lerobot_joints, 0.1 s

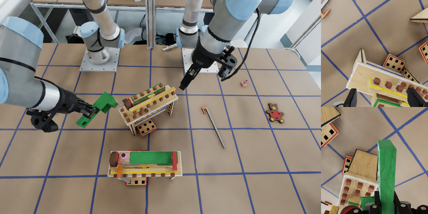R joints 85 -68 71 -74 -73 29, 580 -210 284, -29 33 -90, -61 -79 -9, 17. L joints -93 -90 -91 -87 76 -60, 493 150 350, 1 -24 -97, 84 -53 14, 73. Camera 869 24 809, -50 5 -87, 2 100 4
{"right_j1.pos": 84.7, "right_j2.pos": -68.2, "right_j3.pos": 70.8, "right_j4.pos": -73.7, "right_j5.pos": -72.5, "right_j6.pos": 28.8, "right_grip.pos": 19, "left_j1.pos": -93.1, "left_j2.pos": -89.8, "left_j3.pos": -90.7, "left_j4.pos": -87.2, "left_j5.pos": 76.0, "left_j6.pos": -60.1, "left_grip.pos": 83}

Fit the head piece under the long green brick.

{"right_j1.pos": 84.4, "right_j2.pos": -70.1, "right_j3.pos": 70.9, "right_j4.pos": -71.1, "right_j5.pos": -70.1, "right_j6.pos": 30.3, "right_grip.pos": 0, "left_j1.pos": -91.9, "left_j2.pos": -88.4, "left_j3.pos": -91.8, "left_j4.pos": -88.1, "left_j5.pos": 72.9, "left_j6.pos": -55.8, "left_grip.pos": 83}
